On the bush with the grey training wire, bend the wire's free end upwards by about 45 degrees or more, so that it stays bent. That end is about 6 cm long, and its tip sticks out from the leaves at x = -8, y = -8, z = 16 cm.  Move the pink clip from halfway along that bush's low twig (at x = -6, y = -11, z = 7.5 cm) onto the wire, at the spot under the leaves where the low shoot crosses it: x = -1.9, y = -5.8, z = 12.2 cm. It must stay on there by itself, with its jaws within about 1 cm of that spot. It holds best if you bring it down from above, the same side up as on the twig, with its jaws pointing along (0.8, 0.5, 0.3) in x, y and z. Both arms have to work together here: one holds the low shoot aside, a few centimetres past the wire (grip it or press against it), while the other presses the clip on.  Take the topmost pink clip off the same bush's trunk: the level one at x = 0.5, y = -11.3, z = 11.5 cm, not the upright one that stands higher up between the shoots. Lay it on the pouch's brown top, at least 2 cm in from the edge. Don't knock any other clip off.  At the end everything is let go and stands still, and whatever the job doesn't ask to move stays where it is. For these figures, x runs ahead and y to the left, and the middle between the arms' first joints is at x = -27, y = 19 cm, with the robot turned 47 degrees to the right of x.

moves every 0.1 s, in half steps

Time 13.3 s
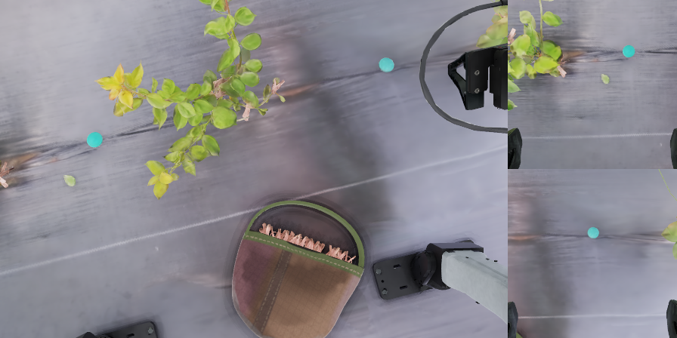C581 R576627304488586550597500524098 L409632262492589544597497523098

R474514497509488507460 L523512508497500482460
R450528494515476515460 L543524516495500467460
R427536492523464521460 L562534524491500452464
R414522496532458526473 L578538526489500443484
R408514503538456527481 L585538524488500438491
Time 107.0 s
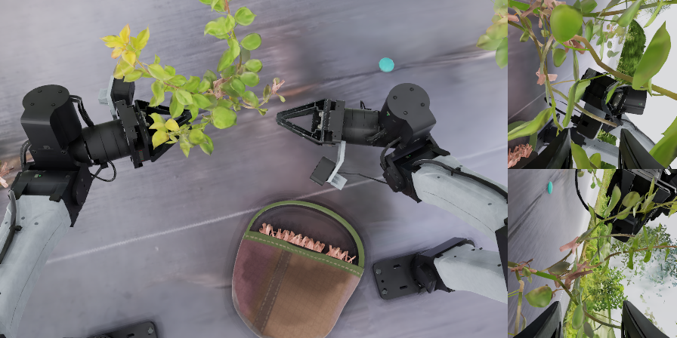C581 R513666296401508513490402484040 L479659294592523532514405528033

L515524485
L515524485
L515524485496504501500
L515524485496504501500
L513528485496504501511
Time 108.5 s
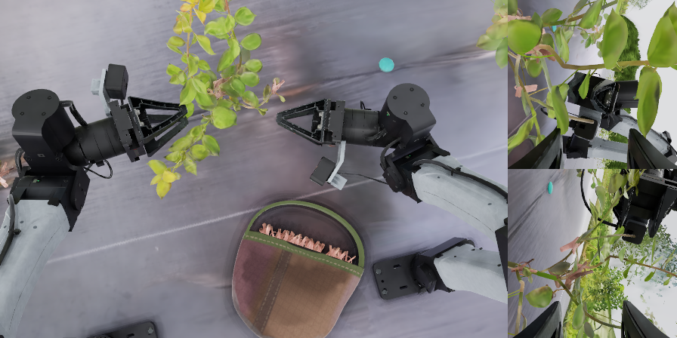C581 R513666296401509513489402484040 L478654295592516535514401509043

L491596464456502502500
L488598463454500501500
L486600461450500500500
L489600459448500500500
L488600455446502499500
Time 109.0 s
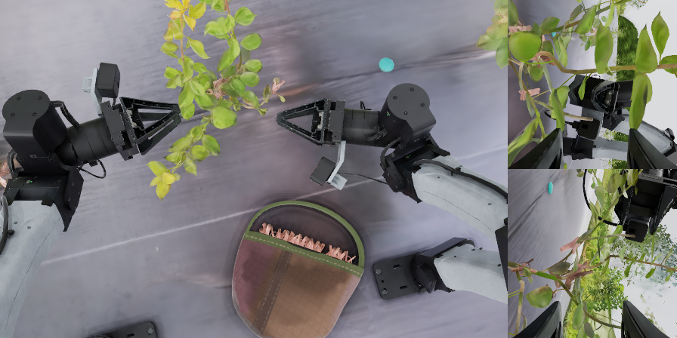C581 R513666296401509513489402484040 L475653295592515536515401504044

L488602453444502499500
L488604455442500500500
L488606455440500500500
L488604455440500498500
L490602456440500498500
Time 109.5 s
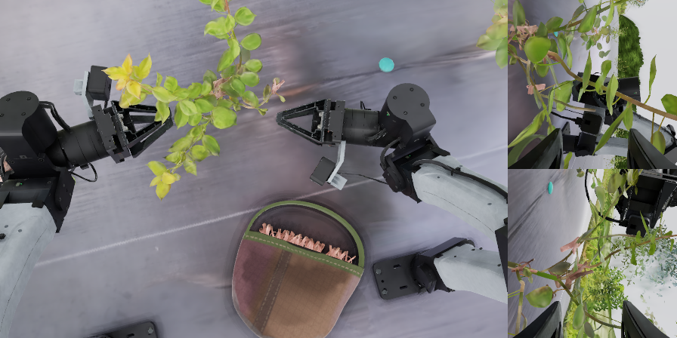C581 R513666296401509513489402484040 L472653294592516536515401503044

L490600456440500498500
L490598454440500498500
L490596456441500496500
L495594457443500496500
L501592461443502496500
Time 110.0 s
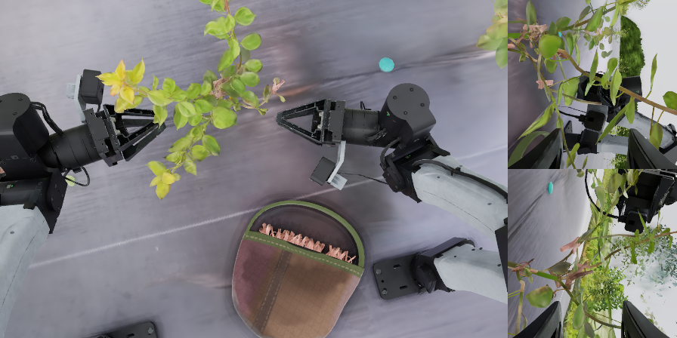C581 R513666296401509513489402484040 L469654293592517536516401504044

L505590460443502494500
L505588462443502494500
L504588464443500494500
L504588464443500494500
L503586466445500495500
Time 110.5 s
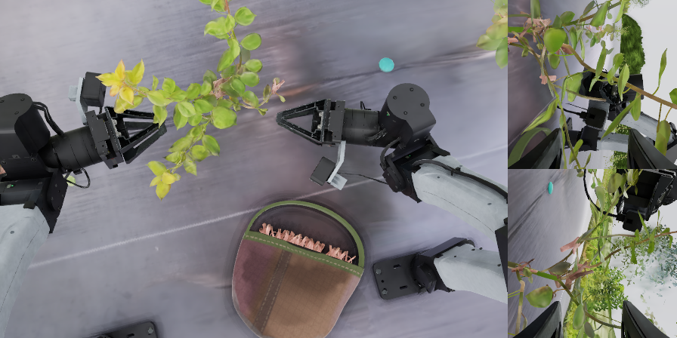C581 R513666296401509513489402484040 L469656292592518534516402508044

L503580468449500496500
L504564472455500496500
L503540476468500497500
L501524482476500497500
L502516486482500499500
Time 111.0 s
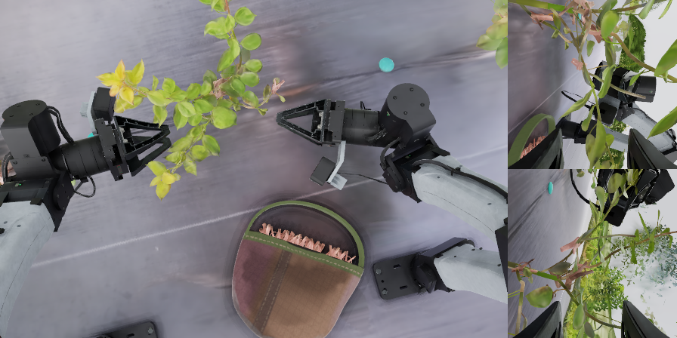C581 R513666296401509513489402484040 L470664289593522531515404523044

L501510490487500501500
L502506494492500500500
hold
hold
hold
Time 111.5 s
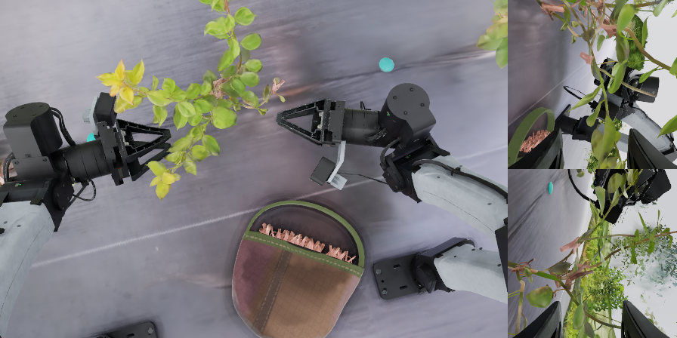C581 R513666296401509513489402484040 L470666287593523530514405528044

hold
L486502513508500502495
L473506522514500502495
L472510534528504504490
L480508540543508504491
L492504542553512505495
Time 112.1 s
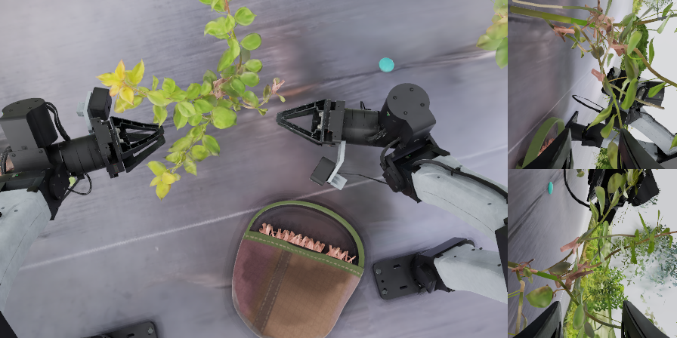C581 R513666296401509513489402484040 L466670291592522531516404521031

L496500543563514505500
L495494546567514504500
L497492549571512506500
L501490548571512506500
L505488547573510506500
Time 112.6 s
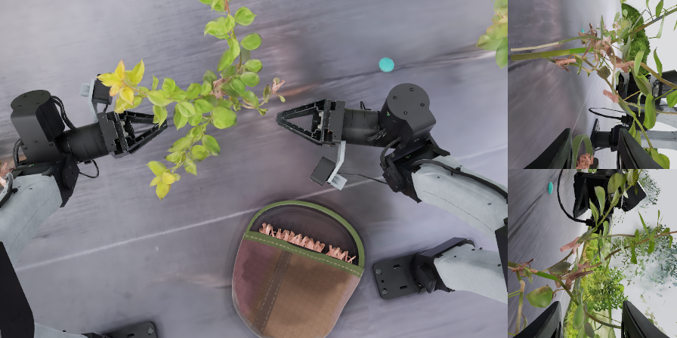C581 R513666296401509513489402484040 L466675298594516532519402490031

L517486544573508506500
L524486540575506507500
L533484536573504508500
L539488532571502508500
L536490533569498507500
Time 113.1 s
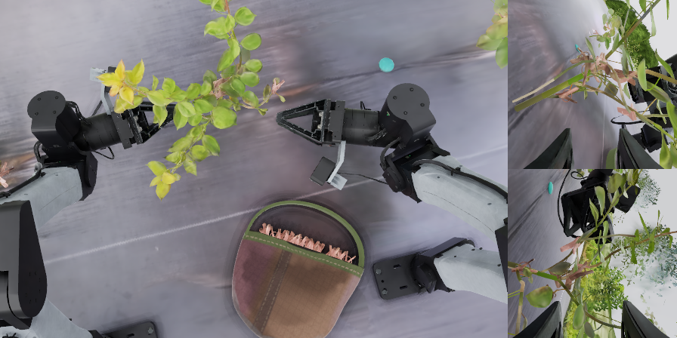C581 R513666296401509513489402484040 L471678304595507531522413455031

L535492537569496507500
L533484536561494505500
L531476536553494505500
L526472532545492502500
L521474529535494502500
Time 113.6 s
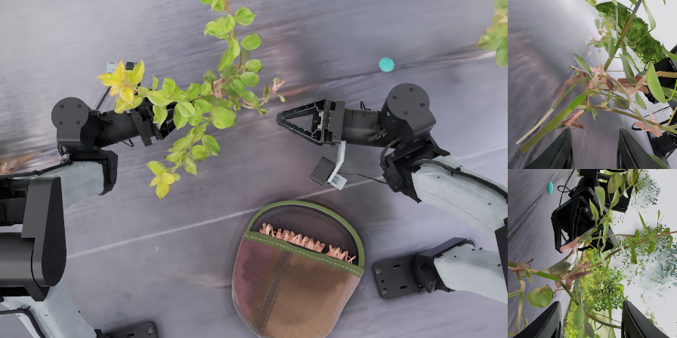C581 R513666296401509513489402484040 L477679308595502532523428435031

L518480524525494501500
L517482521516494501500
L517484519512494501500
L517486519510494501500
L515488519508494500500
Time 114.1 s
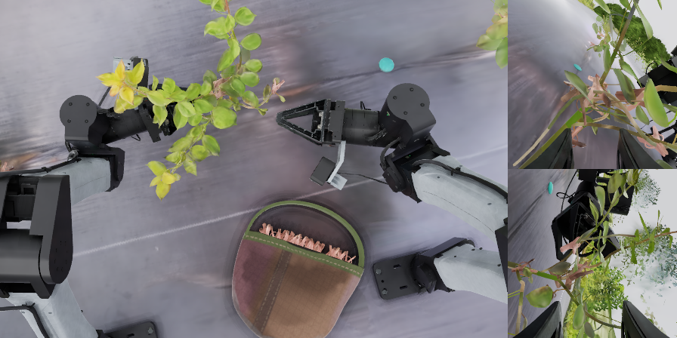C581 R513666296401509513489402484040 L480677310595500532523432431031

L510490517508494500500
L506492516506494500500
L502494515506494500500
L503494513506494500500
L503494513506494500500
